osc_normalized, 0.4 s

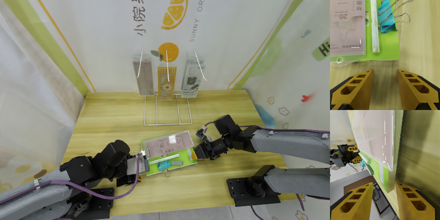R 124 -111 40, -20 79 -57, 8 -57 -82, 41. L 89 135 27, 7 -57 -82, -99 -13 1, 43. Camera -14 54 620, 56 -7 -83, -7 -100 3

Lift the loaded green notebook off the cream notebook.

[-0.001, 0.013, -0.023, 0.000, -0.003, 0.000, 0.14, 0.014, -0.068, -0.014, 0.008, 0.002, -0.006, 0.09]
